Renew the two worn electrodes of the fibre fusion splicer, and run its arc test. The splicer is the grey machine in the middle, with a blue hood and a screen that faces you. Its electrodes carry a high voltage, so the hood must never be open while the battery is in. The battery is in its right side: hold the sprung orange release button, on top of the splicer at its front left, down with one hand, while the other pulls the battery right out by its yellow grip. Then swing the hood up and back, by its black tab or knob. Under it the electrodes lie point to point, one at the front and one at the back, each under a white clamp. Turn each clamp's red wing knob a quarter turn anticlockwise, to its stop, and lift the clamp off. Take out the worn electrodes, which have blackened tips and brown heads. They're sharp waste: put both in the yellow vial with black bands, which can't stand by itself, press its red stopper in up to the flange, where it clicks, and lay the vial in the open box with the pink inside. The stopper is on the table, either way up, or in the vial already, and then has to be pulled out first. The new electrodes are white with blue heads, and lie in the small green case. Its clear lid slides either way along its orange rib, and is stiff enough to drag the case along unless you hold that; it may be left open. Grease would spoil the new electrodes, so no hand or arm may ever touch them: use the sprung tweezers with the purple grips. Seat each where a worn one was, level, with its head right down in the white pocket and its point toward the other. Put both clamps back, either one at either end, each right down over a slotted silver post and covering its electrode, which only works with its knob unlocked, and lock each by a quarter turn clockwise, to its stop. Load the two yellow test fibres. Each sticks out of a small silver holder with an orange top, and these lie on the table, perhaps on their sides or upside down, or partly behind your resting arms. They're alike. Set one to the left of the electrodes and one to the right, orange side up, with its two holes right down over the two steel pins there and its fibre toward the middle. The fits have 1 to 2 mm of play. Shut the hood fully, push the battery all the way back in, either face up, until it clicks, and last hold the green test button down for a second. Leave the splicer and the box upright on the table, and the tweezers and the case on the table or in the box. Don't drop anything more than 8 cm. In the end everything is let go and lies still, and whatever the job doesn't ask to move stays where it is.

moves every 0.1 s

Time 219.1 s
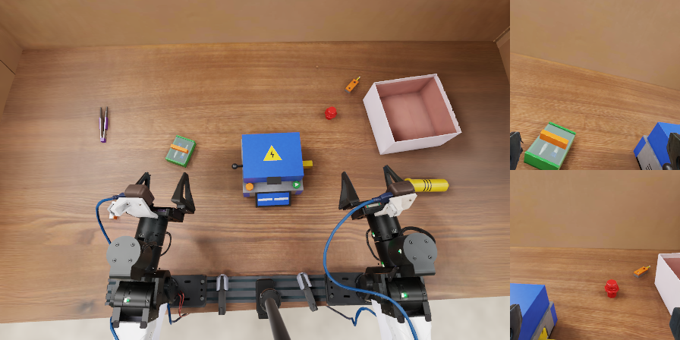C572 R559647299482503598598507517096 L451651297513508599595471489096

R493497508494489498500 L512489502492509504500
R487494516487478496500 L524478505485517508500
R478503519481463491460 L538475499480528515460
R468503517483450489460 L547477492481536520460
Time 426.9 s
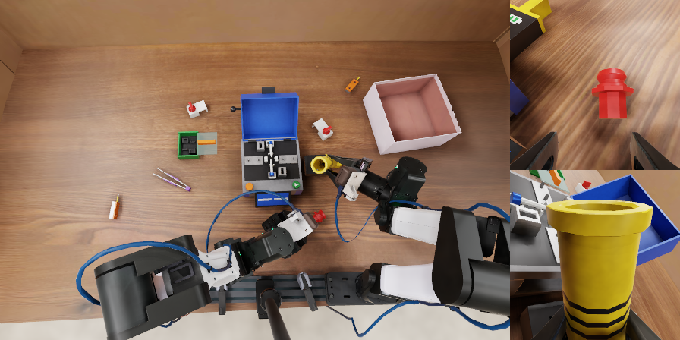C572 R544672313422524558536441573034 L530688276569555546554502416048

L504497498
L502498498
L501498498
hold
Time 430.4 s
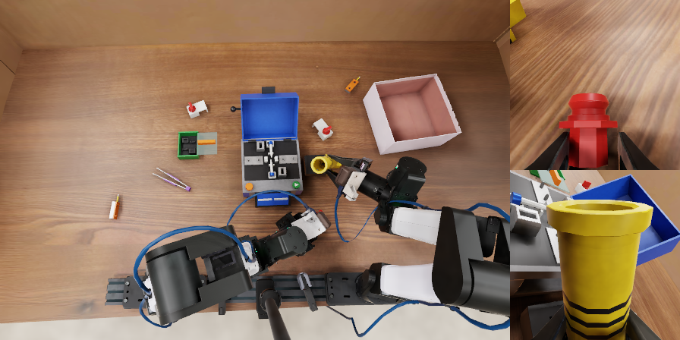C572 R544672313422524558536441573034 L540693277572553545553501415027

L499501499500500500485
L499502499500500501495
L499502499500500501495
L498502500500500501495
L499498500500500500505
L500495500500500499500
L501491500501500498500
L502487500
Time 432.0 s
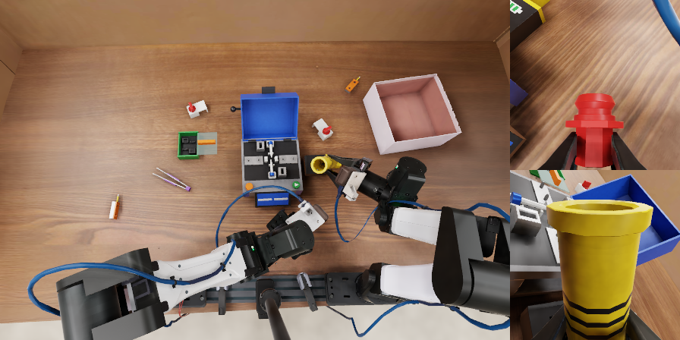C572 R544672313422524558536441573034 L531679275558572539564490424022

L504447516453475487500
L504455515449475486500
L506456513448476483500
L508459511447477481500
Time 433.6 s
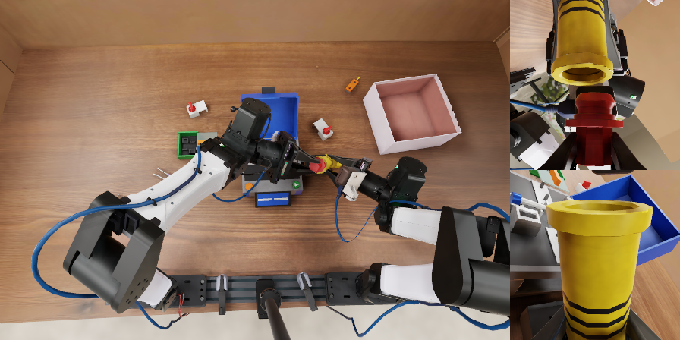C572 R544672313422524558536441573034 L534649300593532485533438571022

L496499492494503498500
L496500492495503498500
L496500494497502498500
L498500496
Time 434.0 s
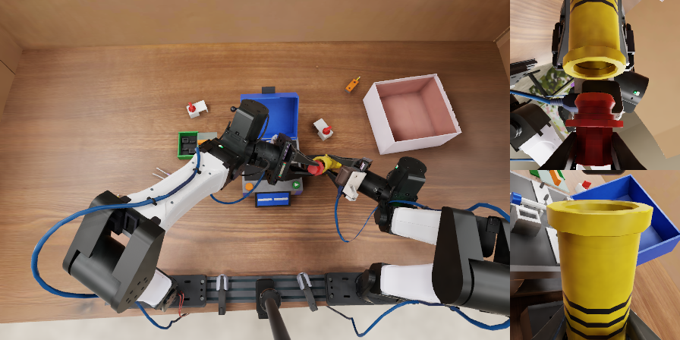C572 R544672313422524558536441573034 L533649298594530482533441574022

L499498498
L500497499
L500498500
L500498501
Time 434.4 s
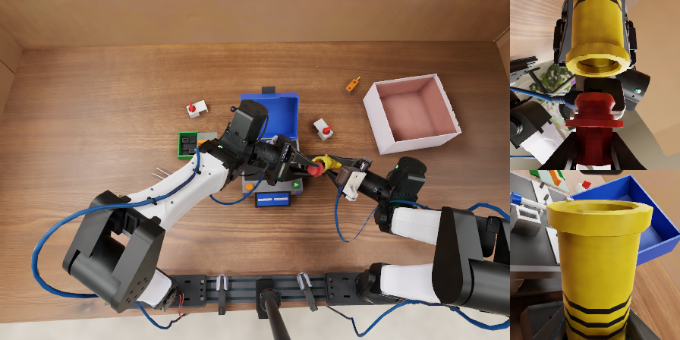C572 R544672313422524558536441573034 L533649298594529481534441574022

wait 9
L500502504500498502500
L501505508499496503500
L502506508499497503500
L503507508499497503500
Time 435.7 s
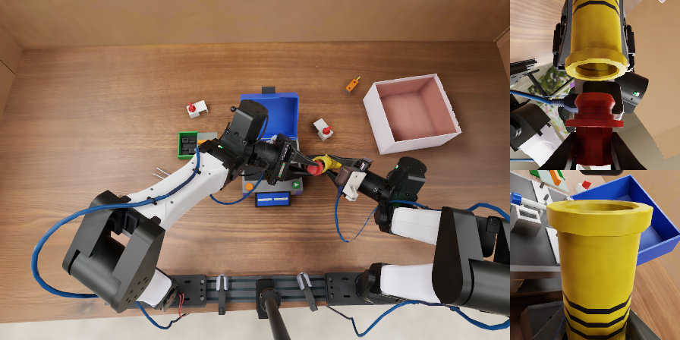C572 R544672313422524558536441573034 L533650299594530482533441574022

L503506507
L503506507
L503506506
L503505506
L503505505
L503505505
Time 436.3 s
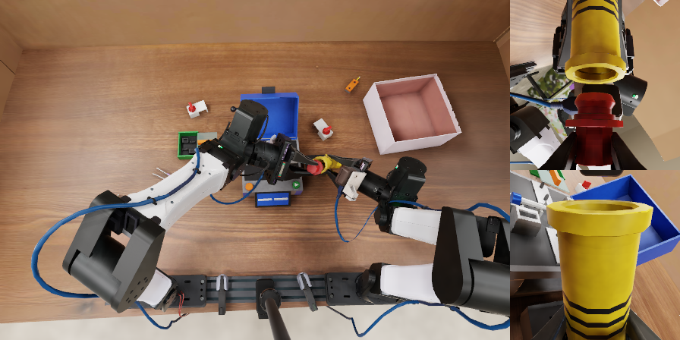C572 R544672313422524558536441573034 L533650299594531483533442574022

L503505505
L503503504
L502500502
hold
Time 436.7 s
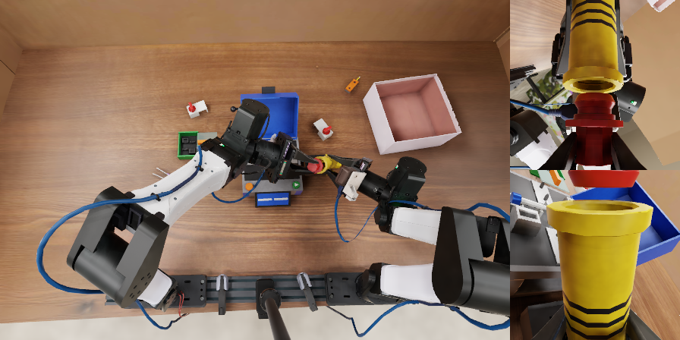C572 R544672313422524558536441573034 L533651301593532484533442575022

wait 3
L502503500
L504506501
L505507502
L504505503
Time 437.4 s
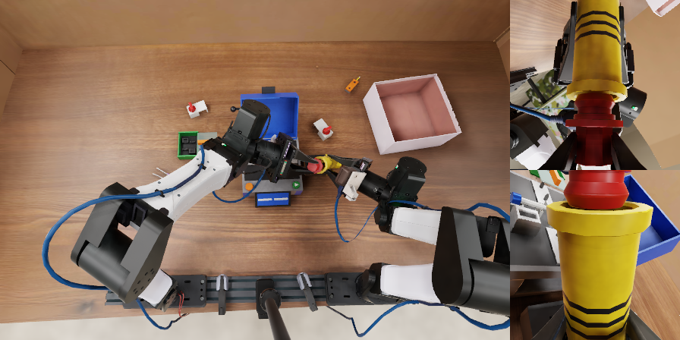C572 R544672313423524558536441572034 L534653301593532484533444576022

L503501502
L502500501
L502500501
hold
hold
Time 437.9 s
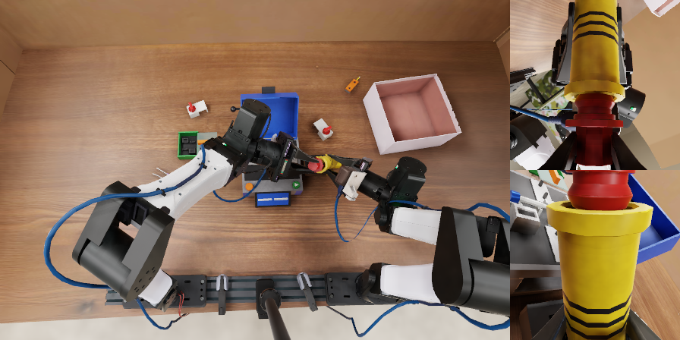C572 R544672313423525559536441572034 L534653302593532484532443576022

hold
hold
hold
L499498498
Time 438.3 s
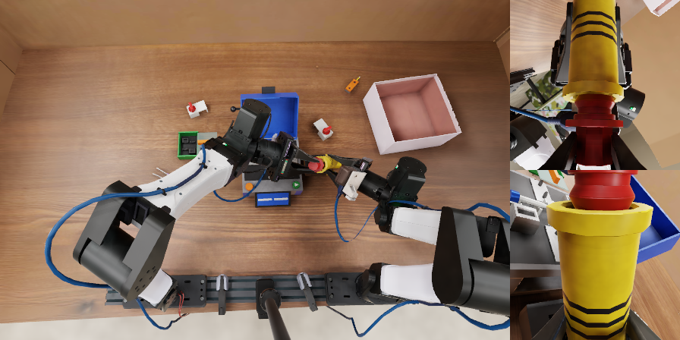C572 R544672313423525559536441572034 L534653302593532484532443575022

L497496497
L496494496
L494492495
L493489494
L492487493
L491485493
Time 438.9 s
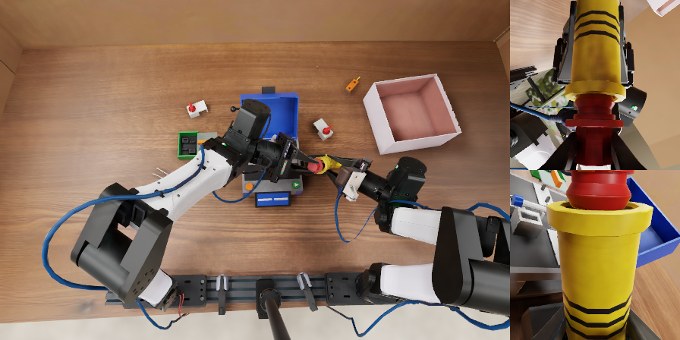C572 R544672312422524557536442573034 L534653301593533484533444576022

L491484493
R502502502 L492486493
R502501502 L494489494
R502502502 L494491495
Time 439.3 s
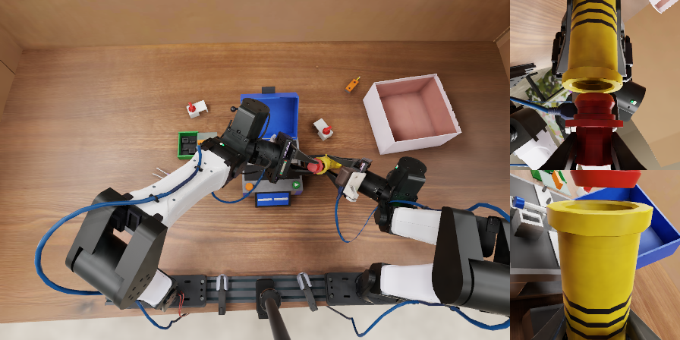C572 R543672312421524557536442573034 L533651300593533484533444576022

R502501502 L494492495
R502501502 L494492495
R502501502 L495492495
R501501501 L495493496
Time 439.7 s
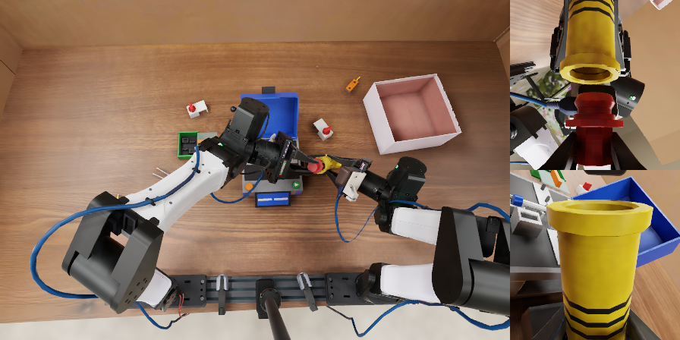C572 R544672313422524558536442573034 L533649300593532484533443575022

L496498497
L496503497
L497505498
L498503498
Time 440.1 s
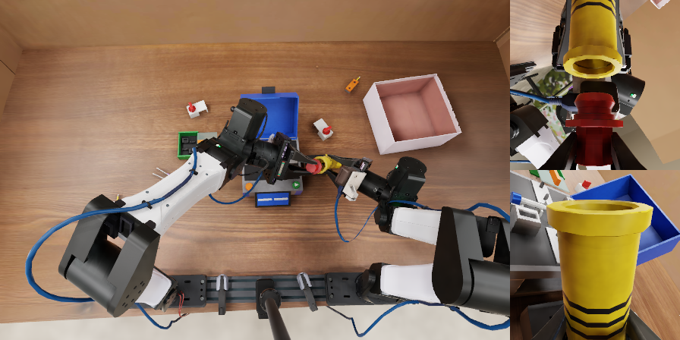C572 R544672313423524558536441573034 L532649299593532484533442575022

hold
hold
hold
hold
hold
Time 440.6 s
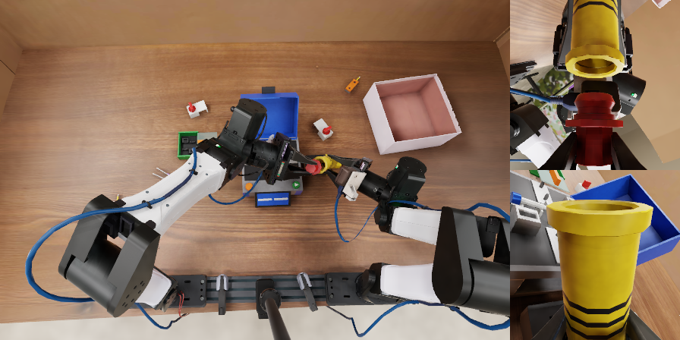C572 R544672313423524558536441573034 L532649299593532484533443575022

hold
L503503502
L505507504
L506509505
L507511505
L506512504
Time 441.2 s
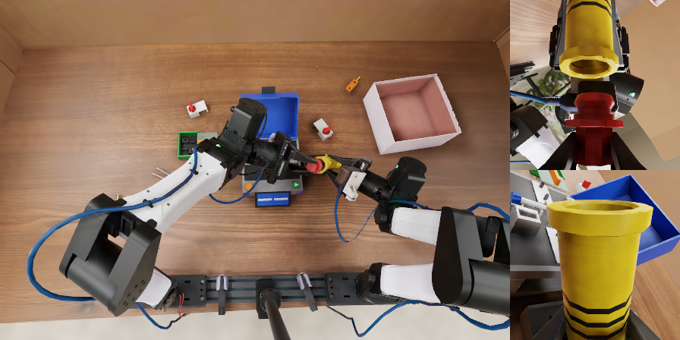C572 R544672313423524558536441573034 L532649300594531484532441574022

L505512503
L505509503
L505509502
L505509502
L505509502
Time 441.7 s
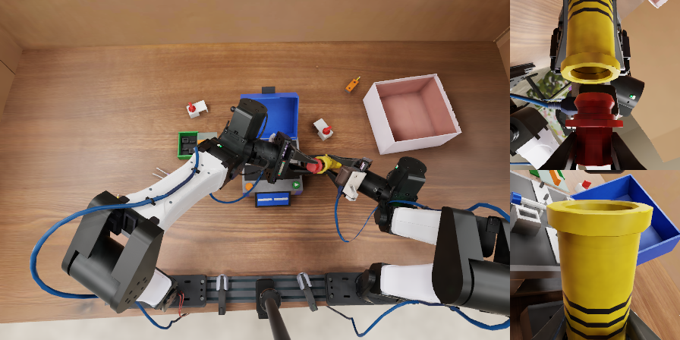C572 R544672313423524558536441573034 L533650300594532484532442574022

L504508502
L503503502
L502500502
L501499502
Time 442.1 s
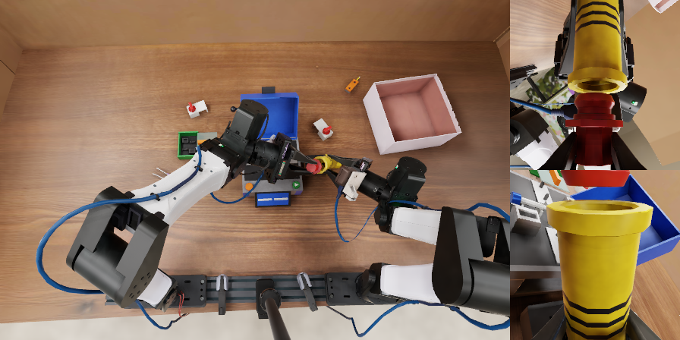C572 R544672313423524558536441573034 L533652300593532484533443575022

L501499502
L501499502
L501498502
L501498502
L501498502
L501498501
L501498501
L501498501
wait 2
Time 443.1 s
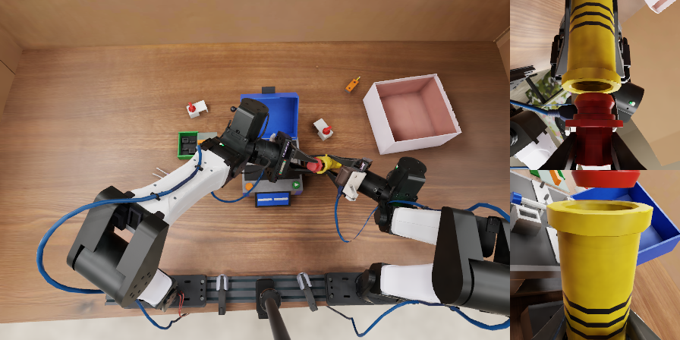C572 R544672313423524558536442573034 L533651301593532484532443575022

hold
hold
L502502498
L504503497
L503503497
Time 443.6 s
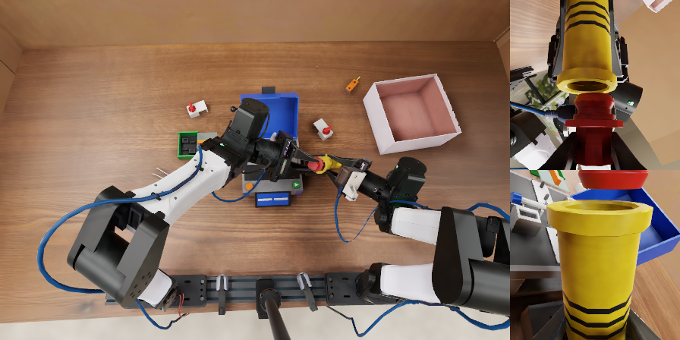C572 R544672313423524558536442573034 L534651301594532485532442575022

L502504496
L500504497
L500504497
L500504497
L500504497
L500503497
L500503497
L499503498
L499503498
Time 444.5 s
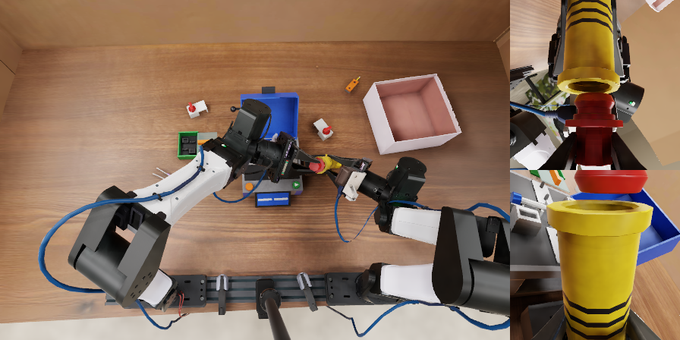C572 R544672313423524558536441573034 L534651301594532484532442575022

L499503499
L499503499
L499503499
L499503498
L499502499
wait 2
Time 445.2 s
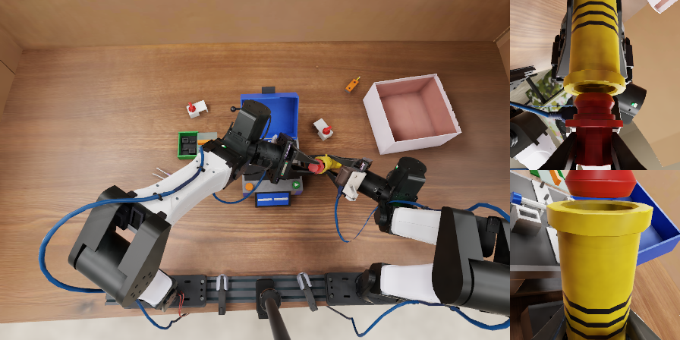C572 R544672313423524558536441573034 L534652300593532484532443575022

hold
L501502501
L502504502
L503505502
L503504502
L502501501
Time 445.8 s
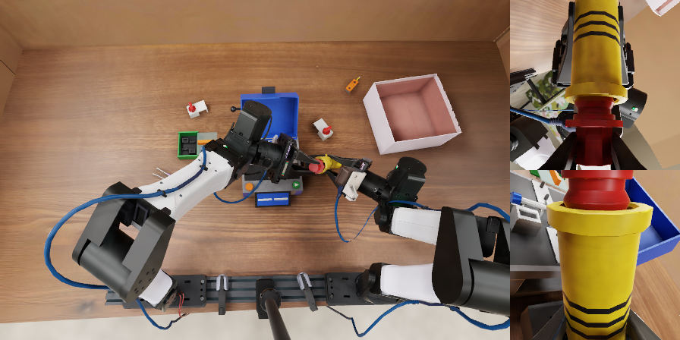C572 R544672313423524558536442573034 L535654301593532484532443575022

hold
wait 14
R499499500 L503502502
R499497499 L504504503
R498496498 L505506504
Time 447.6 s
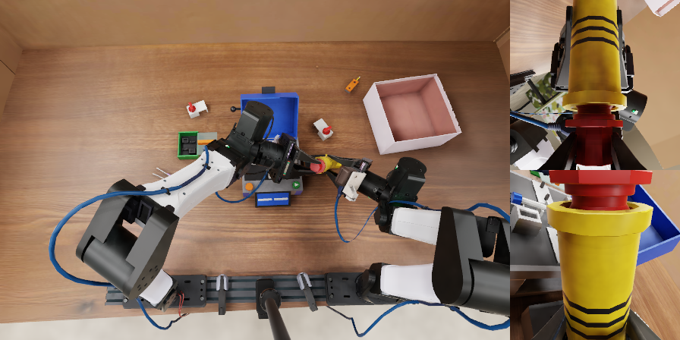C572 R544672313423524558536442573034 L536655301593532484532442575022

R498495498 L505507504
R498494498 L505508505
R497495498 L505509504
R495494497 L504508503
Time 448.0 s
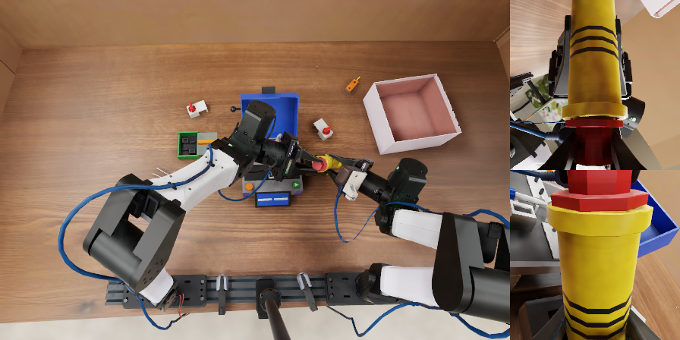C572 R545672313425526561538442572034 L537656303594531484532442575022

R493493496502497502490 L502507501
R492492495502496502490 L502506500
R492492495502495502490 L501506500
R491492495502495502490 L501506500
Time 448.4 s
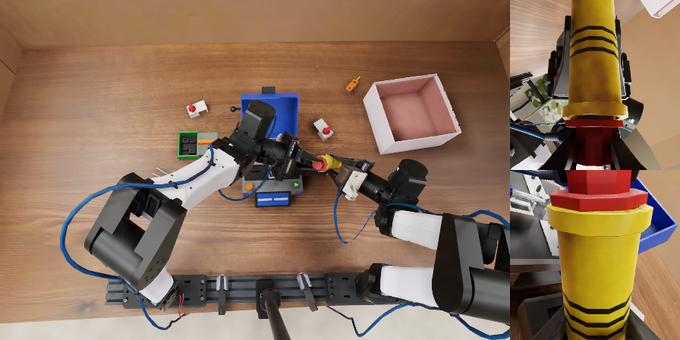C572 R545673313426526562539442571034 L537656303594531484532442575022

R491492495502495502490 L501506500
R492492495502495502490 L501507500
R492492496502495502490 L501506500
R492493496502495502490 L501506500
R496496498501497501490 L501503500500500501500
R500500500500500500490 L500500500500500500500
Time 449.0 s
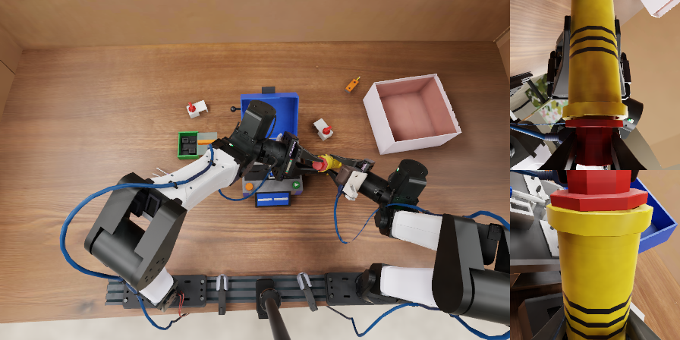C572 R545672313426526562540442571034 L537656303594531484532442575022

L500500500500500500524
L500500500500500500524
L500499500500500500513
R503501502 L499497501
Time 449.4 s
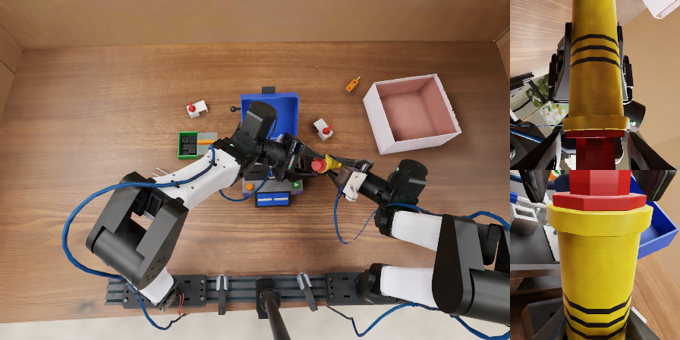C572 R545672312425525561539442572034 L538657303594531484532442575044

R503502503 L499497501
R503502503 L499497501
R503502502 L495497502
R503502502 L492496503500498499500
R502502502 L488494503
R502501502 L486493502500497499500
R501501501 L483489500
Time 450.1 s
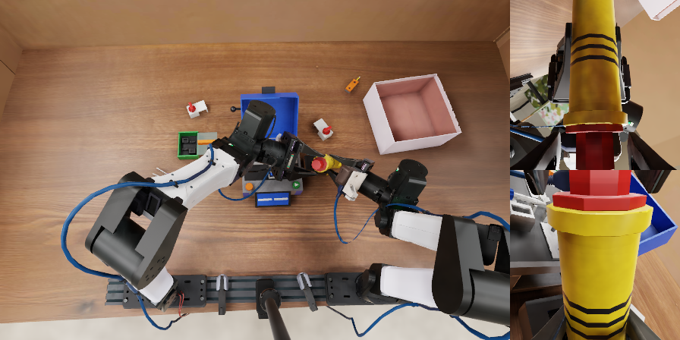C572 R545672313426526562539442571034 L537656304594531485531442575044

L481487496
L475482491
L470479488
L457476504504503508500
